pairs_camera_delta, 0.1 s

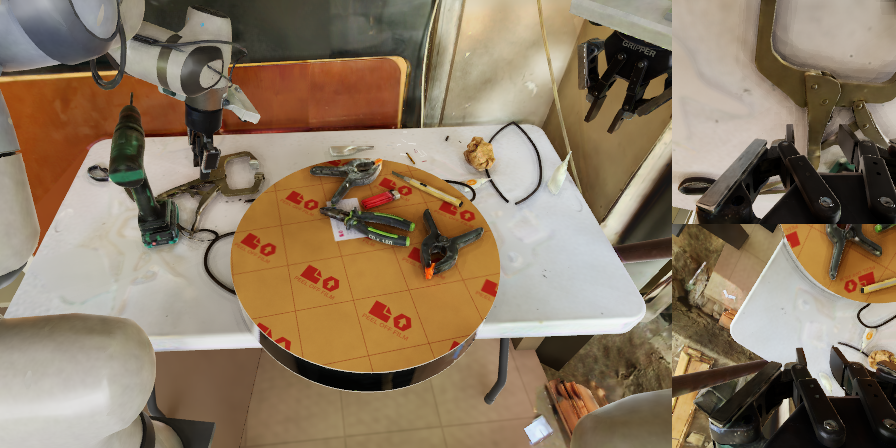R 371 -146 595, 1 67 74, -61 -59 53, 31. L -309 -126 987, -24 74 63, 49 65 -58, 48. Camera 694, -1 -66 -75

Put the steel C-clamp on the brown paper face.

R: position x=+0 y=+0 z=+0 grip=-1 | L: position x=+0 y=+8 z=+10 rotation rx=+0.0 ry=+0.4 rz=+0.1 grip=-1
